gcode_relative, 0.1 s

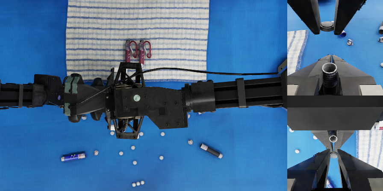R -33 6 127, 1 -2 -100, 100 -7 1, 7. L -37 -35 51, -8 -99 -11, -100 8 0, 0. Camera -20 -14 860, 0 -1 -100, -2 -100 1

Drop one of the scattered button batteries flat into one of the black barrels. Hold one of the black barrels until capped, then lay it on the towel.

T1 G91 G1 X0.0 Y0.0 Z0.0 A0.0 B0.0 C0.0 S3.2
T2 G91 G1 X0.1 Y0.1 Z-2.3
